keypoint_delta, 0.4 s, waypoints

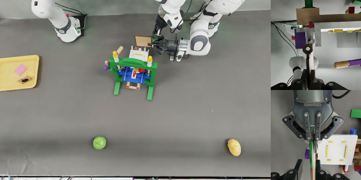R 76 787 604, -27 96 6, -18 1 -98, 22. L 57 882 605, -98 6 17, -17 0 -98, 5. Camera 1061, -4 95 32, 100 4 0

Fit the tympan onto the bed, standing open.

R497494500493499503492498494 L494516500501486507500486498
